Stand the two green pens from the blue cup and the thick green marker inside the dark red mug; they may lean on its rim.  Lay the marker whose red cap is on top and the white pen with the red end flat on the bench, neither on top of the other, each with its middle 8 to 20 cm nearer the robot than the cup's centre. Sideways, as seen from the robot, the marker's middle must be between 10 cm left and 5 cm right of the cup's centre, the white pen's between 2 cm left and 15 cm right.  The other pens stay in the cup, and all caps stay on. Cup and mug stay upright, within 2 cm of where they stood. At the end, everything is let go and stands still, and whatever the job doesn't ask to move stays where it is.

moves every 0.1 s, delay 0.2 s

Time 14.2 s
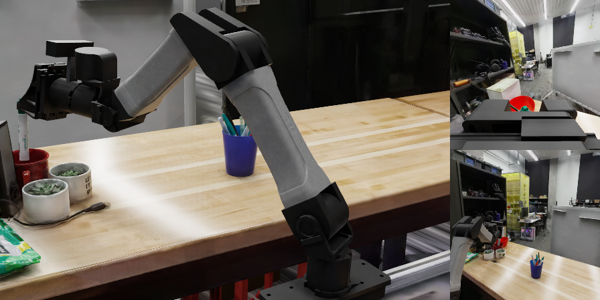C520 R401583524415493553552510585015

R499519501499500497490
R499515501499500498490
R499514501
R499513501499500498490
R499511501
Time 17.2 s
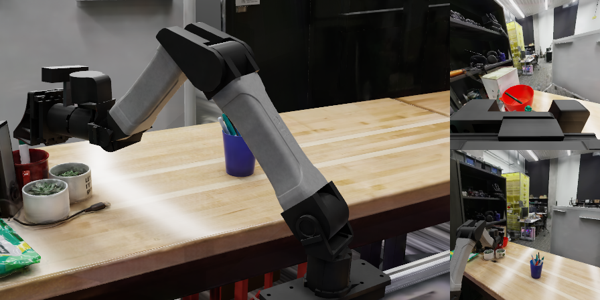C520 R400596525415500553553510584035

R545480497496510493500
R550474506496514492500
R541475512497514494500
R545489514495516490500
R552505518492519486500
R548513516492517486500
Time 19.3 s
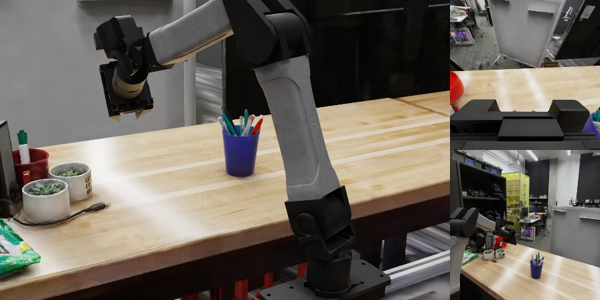C520 R452591541480546587595486529035

R549500511493518489500
R552507511491519487500
R544510509491517488500
R549512509490518487500
R552512508490519486500
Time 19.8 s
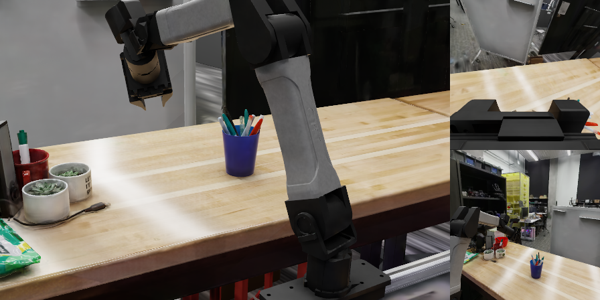C520 R466586547502551586597477511035

R545511506491516488500
R546509506491517488500
R544508504491516488500
R542507505492515489500
R536507501493512491500
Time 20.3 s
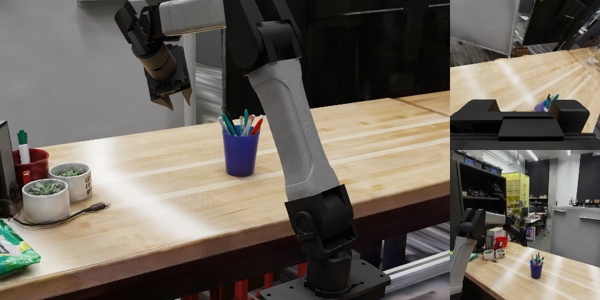C520 R480588553527556579593464494035

R533507500494511492500
R528506500494510493500
R525505501495509494500
R524506501495508494500
R524506500495508495500
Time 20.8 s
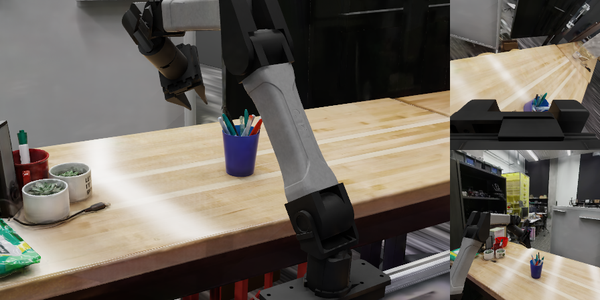C520 R488588554539556573589457486035

R522505501496507495500
R521505501496507496500
R520505501496507496500
R517505501497506496500
R514505499498505497500
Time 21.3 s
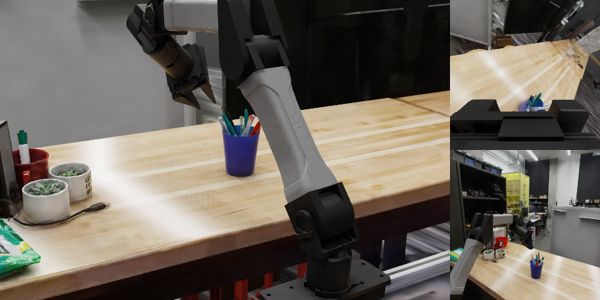C520 R492588555545557569586453482035

R512505498498503498500
R511505499498503498500
R510505499498503499500
R510505499498503499500
R509505499498502499500
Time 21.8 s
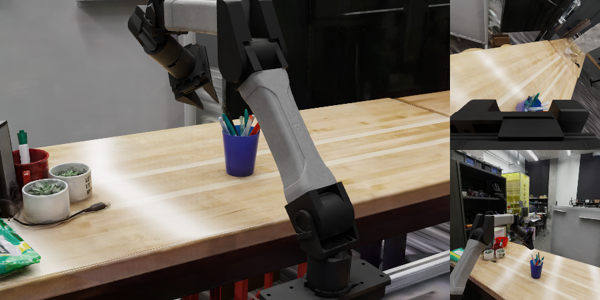C520 R493588555547556568585452481035

R507504500
R503504499
R501504498
R500504498
R500504498
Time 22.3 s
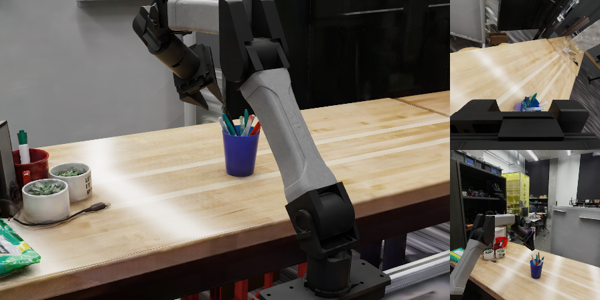C520 R495588555548557567585452479035

R499503499
hold
hold
hold
R503506505499501500500
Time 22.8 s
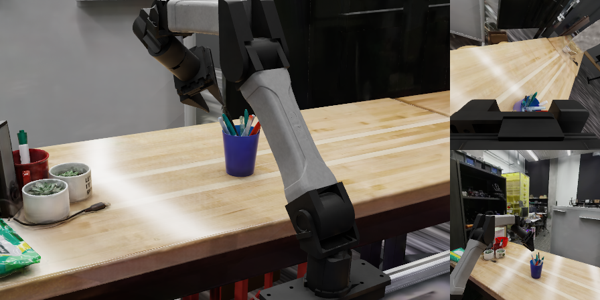C520 R496590555549557566584450480035

R507512509499503499500
R507512510
R509509512500503500500
R508502512501503501500
R506498512502503501500
R504497511503502501500
R504499508502502501500
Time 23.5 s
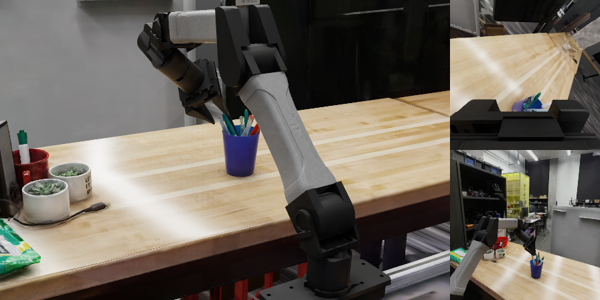C520 R499596557553558562582447479035

R504499507
R505501507501502501500
R506503508
R505502507501502500500
R502499506
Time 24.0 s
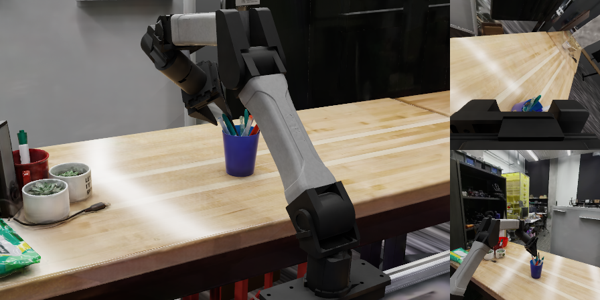C520 R501599559554559560582446479035

R500497506
R499494505503500502500
R499492506503500502500
R499491505503501502500
R499492505503501502500
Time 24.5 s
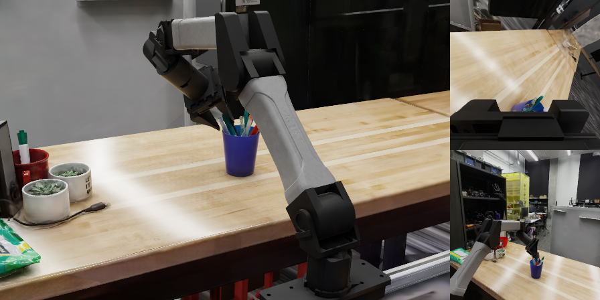C520 R501600559555559559581445479035

R500493504
R502499501
hold
hold
hold
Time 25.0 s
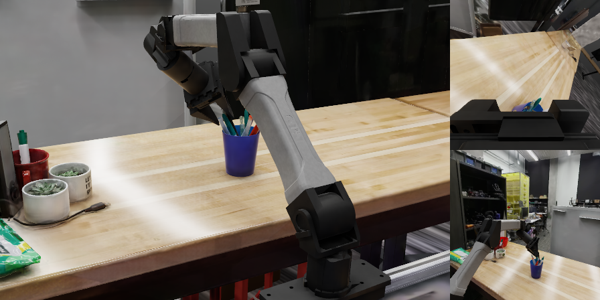C520 R501598560555558560582447477035

hold
hold
R500501499500499500464
R500501499500499500464
R499501499500499500480
R499500500500499500492
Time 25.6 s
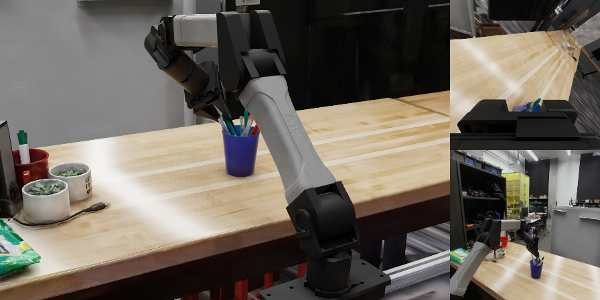C520 R502598560555558560582447477008

R499500500500499500492
R499500500500500500492
R495487500503499502492
R490474500506498504492
R486456500510497507492
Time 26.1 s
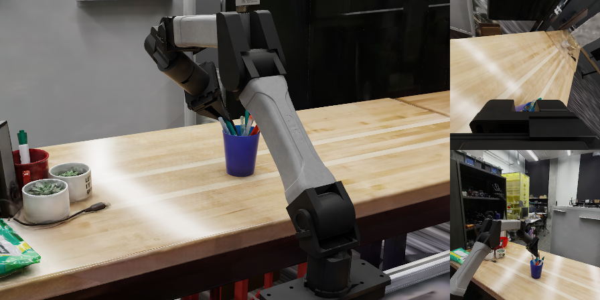C520 R502598560555558560582447476008

R482439499514496509492
R478422495517495512492
R480430496516495511492
R480427495516495511492
R483424491517495512492
R483418487518495513492
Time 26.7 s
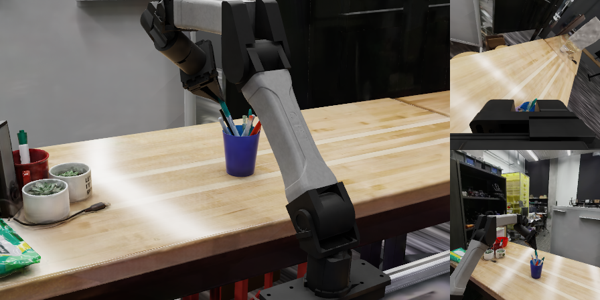C520 R497581559548554569586457473008

R487431487515496511492
R477446484512494512492
R468464480508492512492
R458475477506490512492
R452483474504488514492
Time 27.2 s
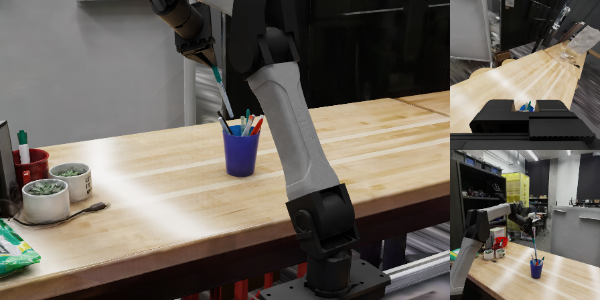C520 R491565554539549578591469474008

R451486474504488515492
R452487476504488516492
R463484483505492515492
R462483483505491516492
R459483482504490517492
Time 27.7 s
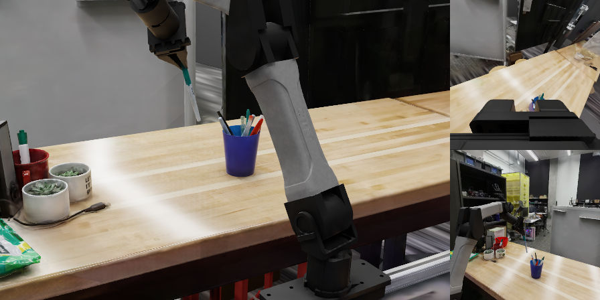C520 R475566545523553582597477487008

R453483477504488518492
R459481481504490516492
R458482480504489517492
R458482481504488518492
R454483478503487519492
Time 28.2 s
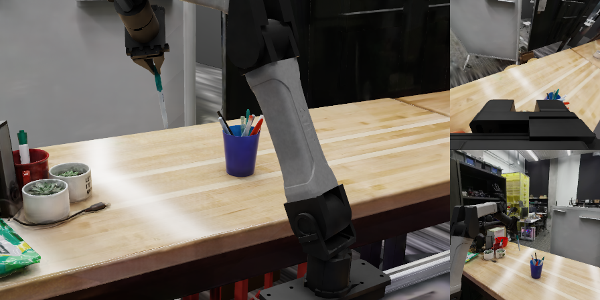C520 R463567538509554583599487498008

R461479483504489516492
R458478482504488518492
R457479480503487519492
R456480477503486519492
R450478475503485520492
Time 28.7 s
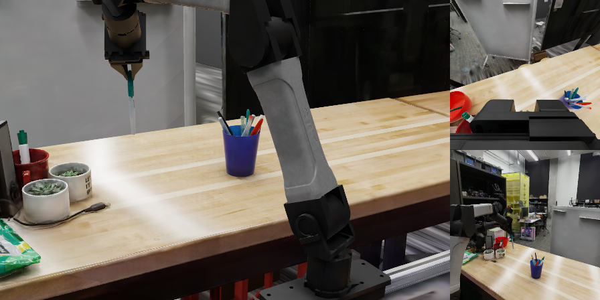C520 R450570531490555583599500512008

R447477474503484522492
R451476476503485521492
R452476476502484522492
R454474477502484521492
R456473478503485521492
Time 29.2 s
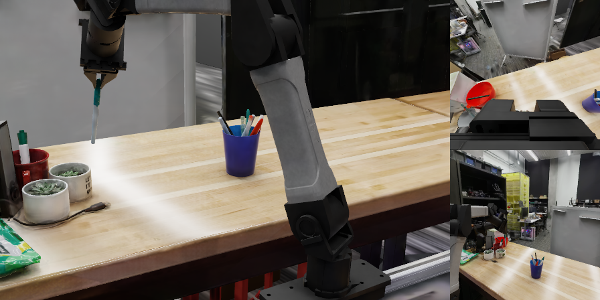C520 R435572523468553578595515529008

R465471482503488518492
R470471483503490516492
R473470485503491515492
R475471485502491515492
R477473485502491514492
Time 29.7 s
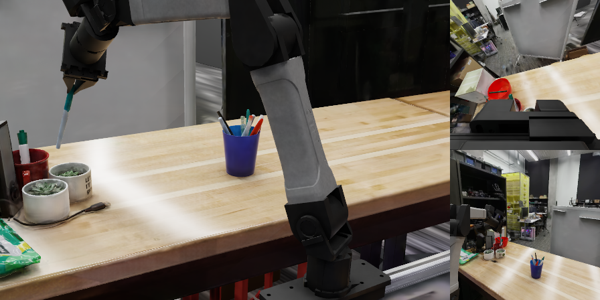C520 R426572519455549575589524538008

R480474486502492513492
R481473486502493512492
R482472486502494511492
R482471486502494511492
R483473487502494511492
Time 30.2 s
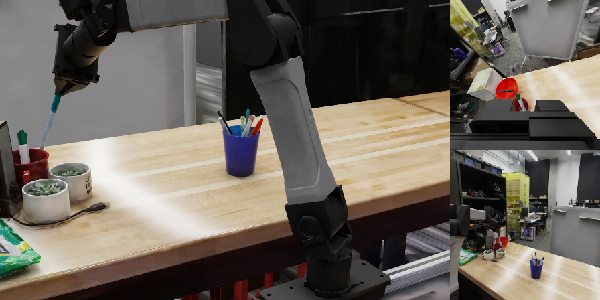C520 R421572516447546571585530544008

R486475489502495510492
R489477490502496509492
R492477491501496508492
R492476491501497507492
R492475491502497507492
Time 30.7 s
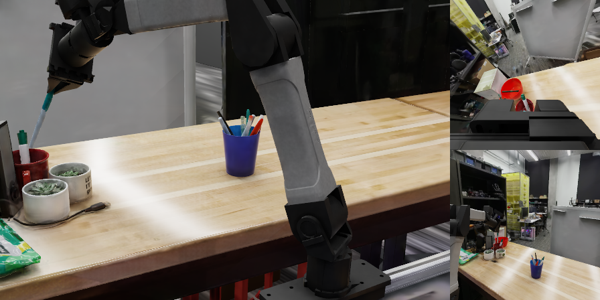C520 R419572515444544570583532546008

R493475492502497507492
R494475493502498507492
R496478496502499506492
R497485499501500504492
R498494501
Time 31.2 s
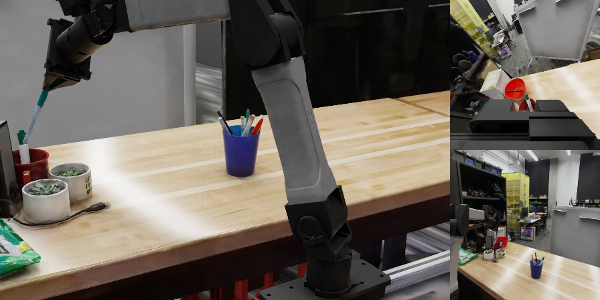C520 R417567513440541569580536548008

R498499501
hold
hold
R499503501
R500506501
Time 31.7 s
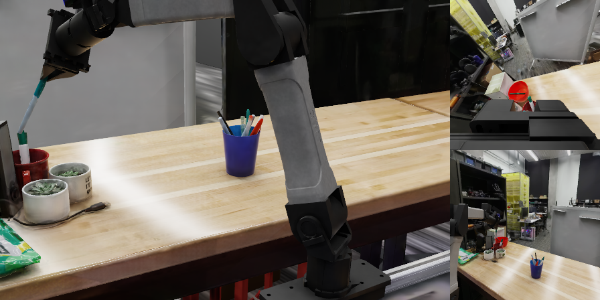C520 R417564513439538569579538548008

R500507500
R500507500
R500507500
R500507500
R495517501498499496492
R490528502497499495492
R488542503496499492492
R490555503495499490492
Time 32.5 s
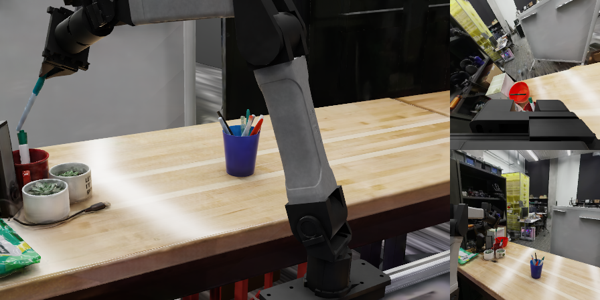C520 R416564513439538569579538549008

R494545502496499491492
R495540502496500493492
R496534502497500494492
R496534502497500494492
R497529502497500495492
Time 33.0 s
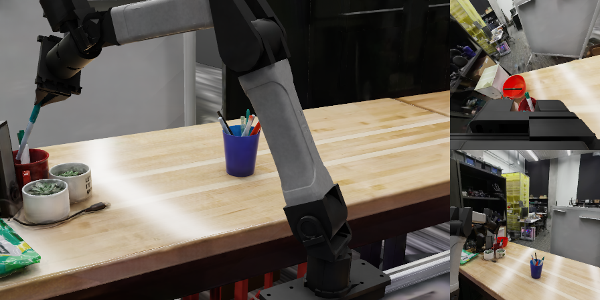C520 R413579514442547567582533547008

R497525502498500495492
R497520502498500496492
R497518502498500497492
R498519501498500496492
R499520501498500496492
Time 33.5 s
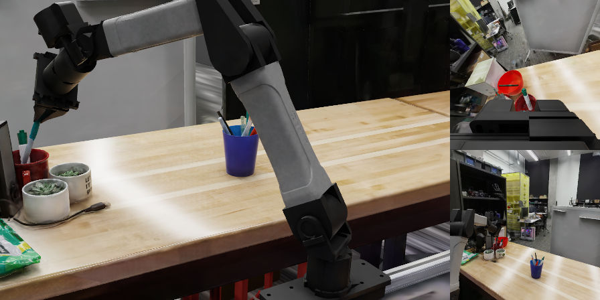C520 R411586515444550566583531547008

R499520501498500496492
R500520500498500496492
R500519500498499496492
R500516500498499497492
R500514500499500497492
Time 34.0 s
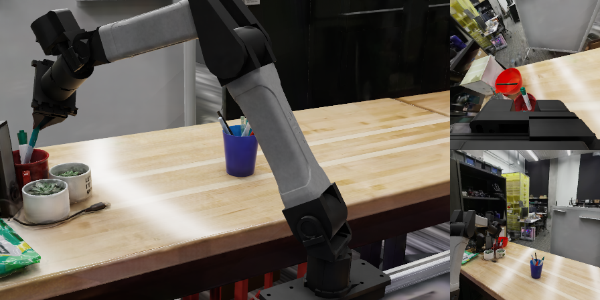C520 R411590515445552565584530546008

R500512500
R501511500
R500511500
R500511500
R501510500
R501507500
R501502500
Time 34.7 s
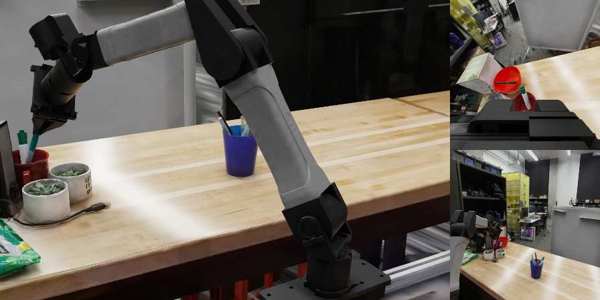C520 R411593515446554565584529546008

hold
hold
R501501500500499500516
R501501500500500500516
R501501500500500500515
hold
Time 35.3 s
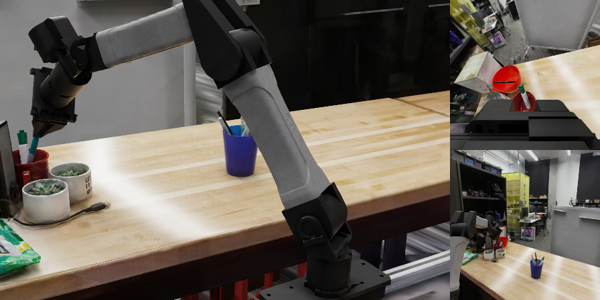C520 R411593515446554565584529546026

hold
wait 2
R509485495501499502500
R516469489502498504500
R529465495502498504500
R536456504504497506500
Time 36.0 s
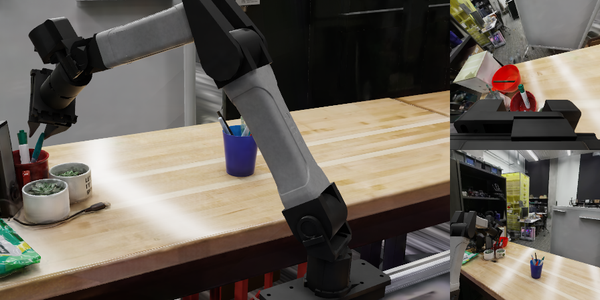C520 R413596514447556564585527546024

R540455513505496507500
R543466522505497505500
R543476525504496504500
R541482522504495503500
R528483513503495503500
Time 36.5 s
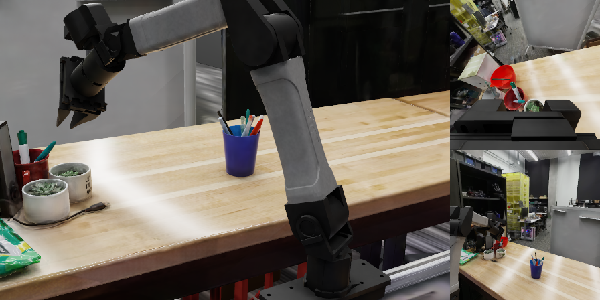C520 R430588518445555562583529548024

R527479512504494504500
R529476514505494505500
R537477515505494504500
R530477515505495504500
R530478516506495504500
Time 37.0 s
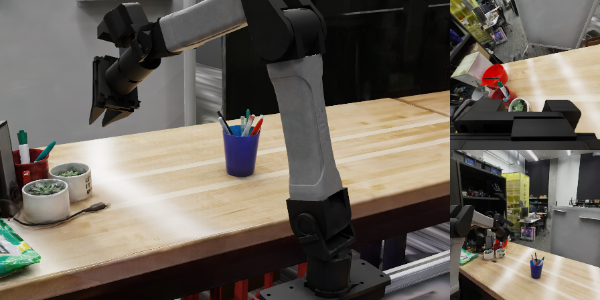C520 R443588524443557560581529550024

R531480514505494503500
R537482514505494503500
R530482512505495503500
R532482512505495502500
R532483512505494502500
